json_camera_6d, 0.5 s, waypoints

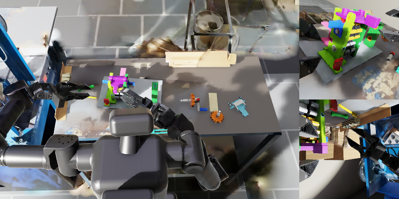R -131 -27 1284, -81 -48 33, 1 -59 -81, 45. L -326 -42 1364, 77 -1 64, -30 88 38, 32. Camera 1276, 0 -52 -85
{"right": {"position": [-0.131, -0.027, 1.284], "rotation": [-0.580, 0.654, -0.486, 0.013, -0.589, -0.808], "gripper": 0.045}, "left": {"position": [-0.326, -0.042, 1.364], "rotation": [0.561, 0.483, -0.672, -0.299, 0.875, 0.380], "gripper": 0.032}}

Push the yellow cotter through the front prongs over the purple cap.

{"right": {"position": [-0.131, -0.027, 1.284], "rotation": [-0.580, 0.654, -0.486, 0.014, -0.588, -0.809], "gripper": 0.045}, "left": {"position": [-0.404, -0.054, 1.406], "rotation": [0.793, 0.129, -0.596, -0.271, 0.950, -0.155], "gripper": 0.022}}
